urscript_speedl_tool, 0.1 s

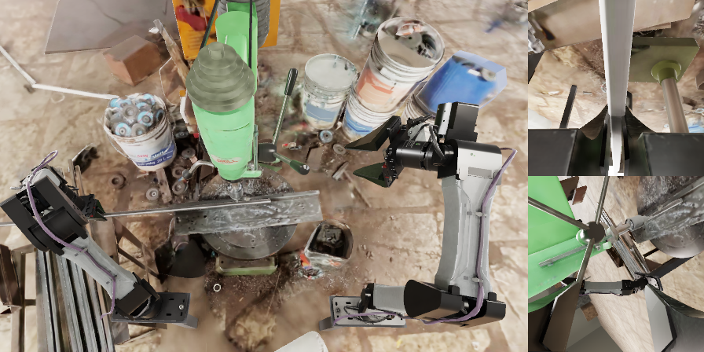R 223 549 375, -64 57 52, 42 82 -39, 71. L -522 923 378, 5 100 -3, -10 4 99, 9. Camera 933, 2 86 51, 100 -2 0

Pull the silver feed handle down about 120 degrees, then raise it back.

speedl(in_tool([-0.057, -0.035, 0.006, 0.15, -0.26, 0.24]), a=5) # right
rq_move(51) # right
speedl(in_tool([0.075, -0.012, -0.002, -0.04, 0.00, -0.09]), a=5) # left
rq_move(255) # left
